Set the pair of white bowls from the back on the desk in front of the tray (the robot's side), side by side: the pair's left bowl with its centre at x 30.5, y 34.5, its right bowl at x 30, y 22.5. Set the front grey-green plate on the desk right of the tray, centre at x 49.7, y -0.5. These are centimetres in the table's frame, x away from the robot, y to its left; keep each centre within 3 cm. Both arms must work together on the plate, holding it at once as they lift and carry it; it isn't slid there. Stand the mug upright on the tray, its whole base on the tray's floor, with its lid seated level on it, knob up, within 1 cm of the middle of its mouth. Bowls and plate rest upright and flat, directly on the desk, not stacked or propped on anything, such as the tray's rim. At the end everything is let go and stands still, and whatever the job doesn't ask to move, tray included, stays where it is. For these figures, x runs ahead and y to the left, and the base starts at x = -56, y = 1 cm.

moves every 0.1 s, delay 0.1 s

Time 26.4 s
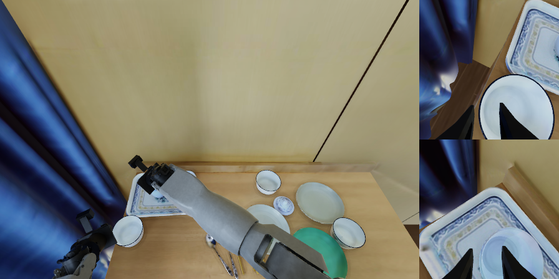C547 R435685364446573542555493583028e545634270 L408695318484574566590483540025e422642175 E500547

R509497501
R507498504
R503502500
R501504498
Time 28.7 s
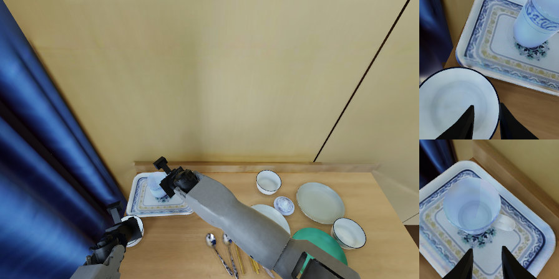C547 R460685363454573550569493572028e565643262 L431696326493574567595483528025e425646182 E500547

R536509491499506500500 L532496517501505500500
R537507493499507500505e527507485 L533497517501505500500e502505519
R537505494499507501505e528506487 L533497517501505500500e501505519
R538504496500506500500 L532496517501505500500
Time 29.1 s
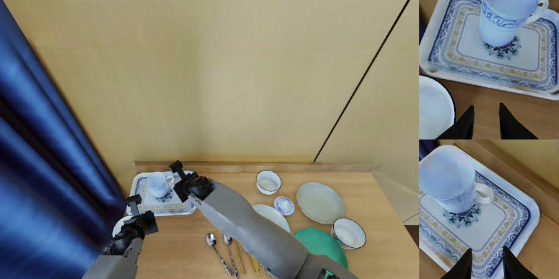C547 R473688359458574553575495566031e574646255 L445696332499574568596483521025e427648188 E500547

R539504497500507500500 L530495518501505501500
R536506493499506501500 L531496518501505501500
R535507491499506501500 L535497517501505500500
R536506492500506500500 L534497517501505500500
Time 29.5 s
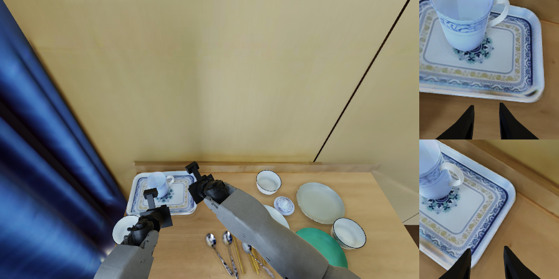C547 R488689358463573557581496559032e583648249 L458695337503573568598484513025e429650196 E500547

R537506494500507500500e526501486 L533497517501505500500e504504523
R536505494500507500500e527500488 L533496517501505500500e502503524
R538504496500506500500 L532494518501505500500
R538502497500507501500 L529495518501505500500
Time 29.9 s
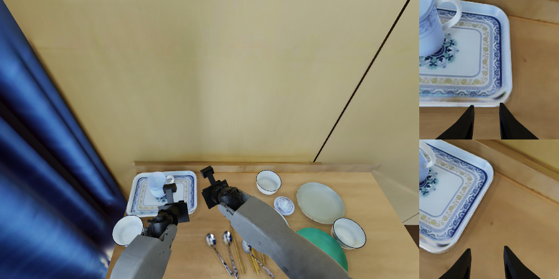C547 R502691356468574559586496551032e591649242 L473696342509573568598483505025e432652203 E500547

R536505493500507501500 L531496518501505500500
R534506491500506500505 L536496517501505500500
R535506492500506500505e525497487 L537496517500506499500
R536504494500506501500e526495489 L535495518501506499500e507501527
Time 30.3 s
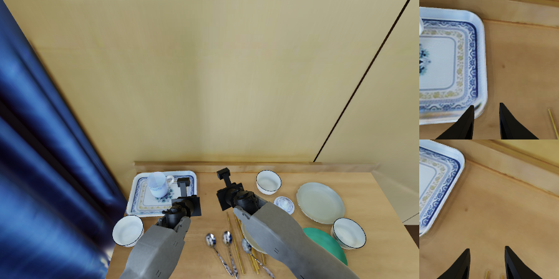C547 R516693354473574562591497542034e598650236 L485695348513573567599484499025e435653212 E500547

R540502497500506500500 L533495519501505500500e506500528
R540501498500507500500 L533494519501505500500
R535505493500507501500 L531495519501504500500
R533506491500507501500 L534494518501505500500
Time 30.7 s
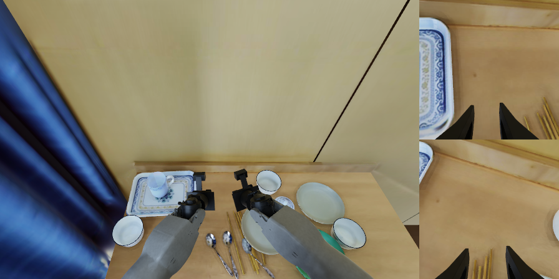C547 R531693353479574564594498533036e606648231 L498695354518573566598484491025e439653221 E500547

R534506491499506500500e522494488 L538495516501506500500
R535505494500506500500e524492491 L536495517501506500500
R539501498501506500500 L534495518501505500500e511496528
R540500498501507500500 L534495518501505500500e511495529
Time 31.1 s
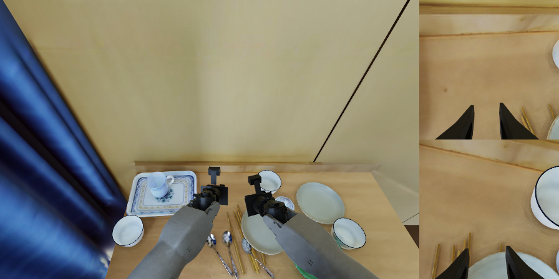C547 R544696350484574565597499524036e613647225 L512695359523573564597484483025e445653230 E500547

R535504493500507500500 L534493519501505499500
R533507492499506500500 L534493519501505499500
R534506494499505501500 L536494518501505500500
R535505497500504500505e519491492 L537496517501505500500
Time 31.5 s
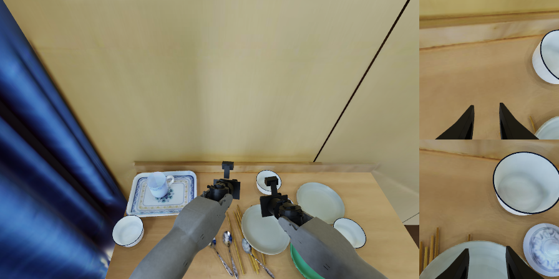C547 R558697349490574566599500515036e619645220 L525695365528573563596484476025e450651240 E500547

R535504499501504500505 L536496518501504499500
R526504499 L534497520501503499500
R518504499 L534498520501503500500e521490528
R512504499500501500500 L529497516e516491523
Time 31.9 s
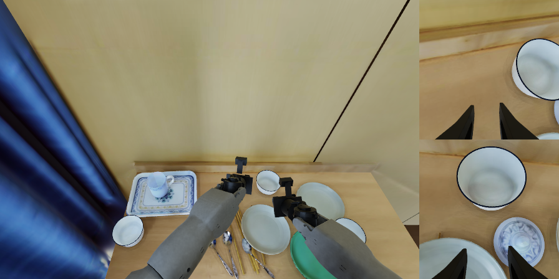C547 R570698349493574567599500511039e624642218 L538696370531573561594484471025e459649248 E500547

R512503501 L521495514
R512502501 L513496512
R514502502 L512499509
R515502502 L513500507
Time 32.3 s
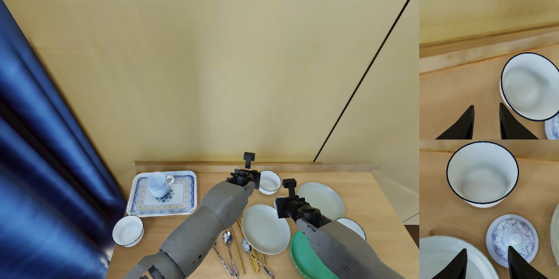C547 R574700348493574567600500510039e626641217 L545696376532572561594484470025e464646255 E500547

R514503501 L515500506
R513503501500501500500 L515500507
R513503501 L514497509
R508502501 L509496507
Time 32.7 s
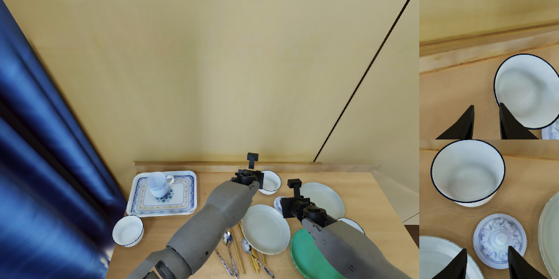C547 R579701349494574567600500509039e628640217 L550698377532573561594484471025e468645257 E500547

R507501501 L509496505501502500500e502495509
R508501502 L509498505e502495509
R509501502 L507498506
R507500501 L506497508
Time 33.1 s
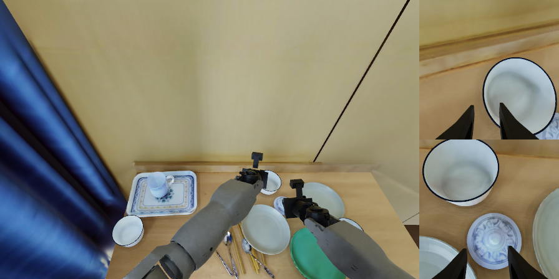C547 R581702349494574567600500509039e629639217 L553698378533573560593484468025e470644260 E500547

R503499501 L508498506
L510497505
L509496504
L506497503
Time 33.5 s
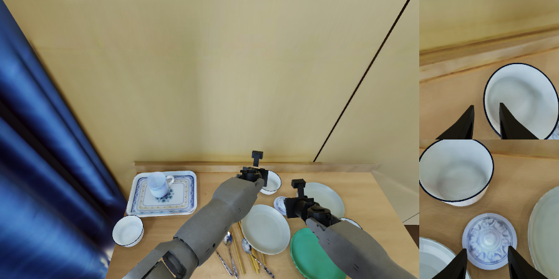C547 R582702349495574567600499509039e630639217 L554699380532573561594484469025e471643262 E500547

L503497502
L503497501
L503497501
L503497501
L503497501
L502498501
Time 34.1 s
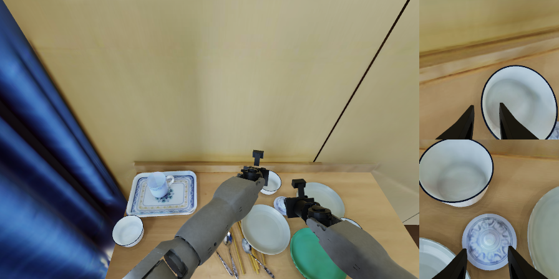C547 R582702349494574567600500509039e630639217 L555698381533572561594484469025e472642262 E500547

hold
hold
hold
R500509507 L502510506
R501517513 L505519513
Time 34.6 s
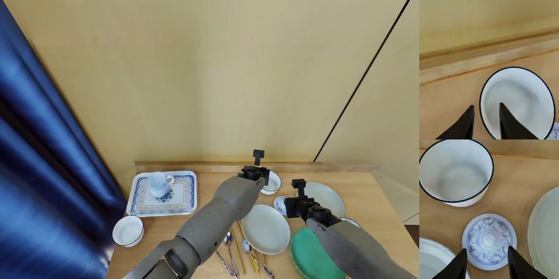C547 R583703350494574567600500509039e629639217 L556699381533572561594484469025e473642263 E500547

R501525515 L505526515499499500500
R498525514 L506527513
R497522508 L504523507
R498518504 L502519502
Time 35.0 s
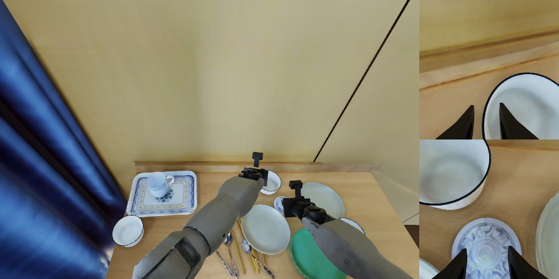C547 R583712354494574567600501508039e626641221 L557709386533573561594483469025e479638267 E500547

R499509502500500500461 L501509501500500500474
R499502502500500500461 L500505500500500500474
R499499502501500499476 L500500501500500500488
R500503499500500499485 L500499501501499500492
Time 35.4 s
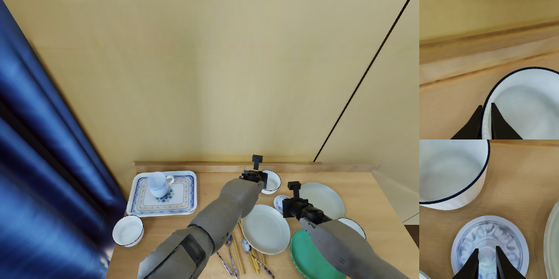C547 R583715355493574567600502508016e625642222 L558713386533573560594483469009e482637268 E500547

R499502499500500499485 L500499501501500500492
R499502499500500499485 L501499501500500500492
R500495499 L497493498
R500487499 L495484497
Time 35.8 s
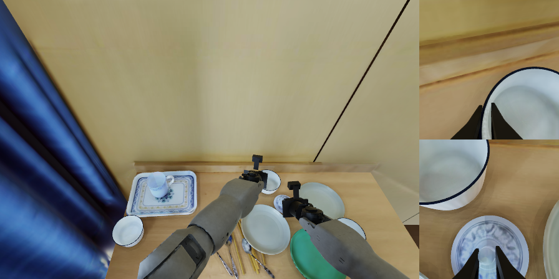C547 R583715355494574567600501508016e625642222 L558713386532573560594484469009e481637268 E500547

R500480499 L495476496
R501473502 L490475497e476506496
R503472504 L489475499e477505498
R502473504e503499497 L490476500
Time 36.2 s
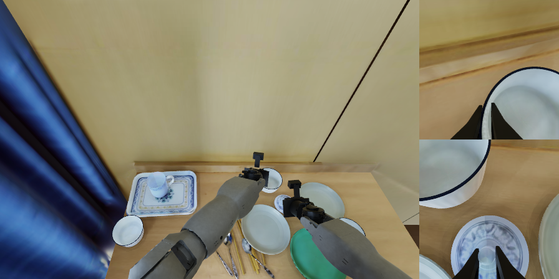C547 R582709354494575566600500508016e626641221 L556705383532573560594484469009e476640266 E500547

R501484502e500501497 L495485500
R499494500 L500494500
R496499499 L502499499
R498498501
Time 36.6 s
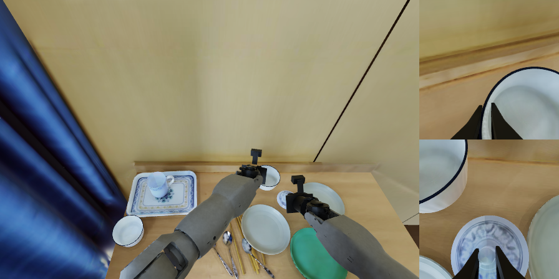C547 R583704354495574567600500508016e627641220 L553700384531573561594485469009e472640265 E500547

R499496502 L501498500
R500496502 L502498500
R500497502 L501498500
hold
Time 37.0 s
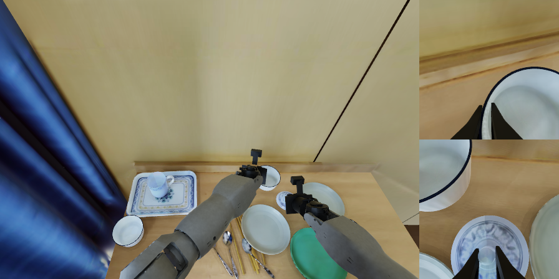C547 R583704354494574567600500508016e627641220 L554700383532573560594484469009e472640265 E500547

hold
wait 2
L489500495500498500492
L479501490500496500492
L470503485500495500492
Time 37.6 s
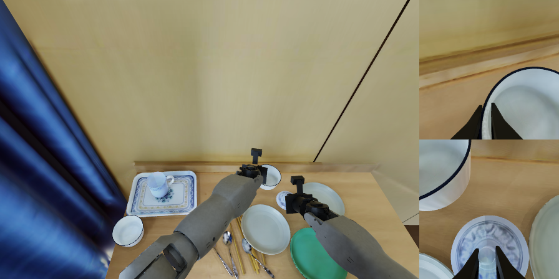C547 R583704354494574567600500508016e627641220 L553698383532572561594483470009e470641264 E500547

L463510481499495501492
L463510479499495501492
L466507480500495501492
R488498500499498500490 L468504481500495500492
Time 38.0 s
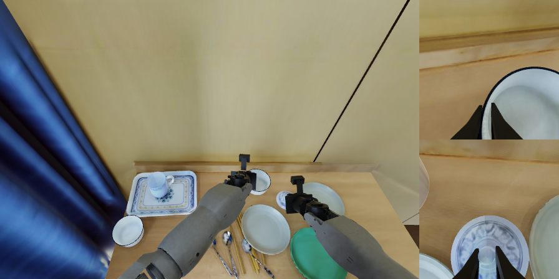C547 R583704354494574567600500508016e626641220 L539700376527573563596484478009e461646255 E500547

R477495500499496500490 L469502482500495500492
R466492501500495501490 L468502482500495500492
R462491501501495501490 L467504481500495500492
R463492501500495500490 L467505481500495501492e485508471
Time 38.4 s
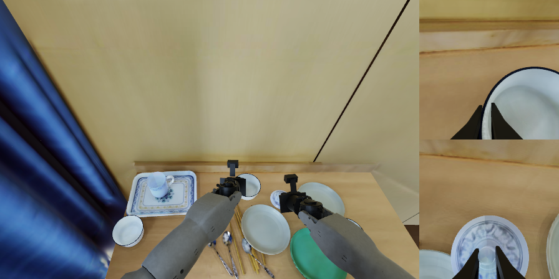C547 R574702354490575566599501513016e625642222 L528700369523572565597483485009e453650245 E500547

R465492501500494500490 L466505481499495501492e487508471
R465491502500494501490 L468505480499495501492
R466490502500495501490 L471505479500496500492
R464490502500495500490 L469504480500495500492
